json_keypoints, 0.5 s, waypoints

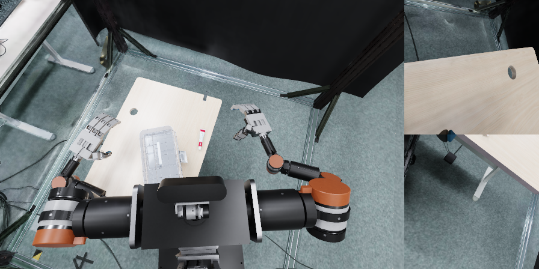R 435 -242 107, -8 33 -94, -93 31 19, 142, tips -101 -33 149, -164 -201 126, -135 -219 125, -105 -236 123. L 380 473 124, 29 2 -96, 96 -4 29, 144, tips -104 36 147, -157 205 127, -127 221 126, -95 235 127. Camera -9 -26 1222, 35 -1 -94, -4 -100 -1
{"right": {"points": [444.6, -281.0, 220.4, 510.4, -266.8, 92.4, 359.7, -216.9, 122.4], "thumb": [-101.4, -33.5, 149.5], "index": [-164.3, -201.0, 126.4], "middle": [-134.5, -218.7, 125.0], "ring": [-104.9, -236.2, 123.3]}, "left": {"points": [345.6, 470.0, 238.4, 459.0, 469.6, 147.3, 301.6, 475.4, 99.9], "thumb": [-104.5, 35.5, 147.1], "index": [-157.1, 204.8, 126.9], "middle": [-126.7, 221.4, 126.2], "ring": [-94.6, 234.6, 126.8]}}

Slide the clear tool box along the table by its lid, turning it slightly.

{"right": {"points": [393.9, -204.7, 245.8, 445.5, -174.4, 114.1, 289.0, -197.8, 146.4], "thumb": [-101.6, -33.7, 149.4], "index": [-163.8, -200.3, 126.9], "middle": [-134.7, -218.8, 124.9], "ring": [-104.7, -236.0, 123.5]}}
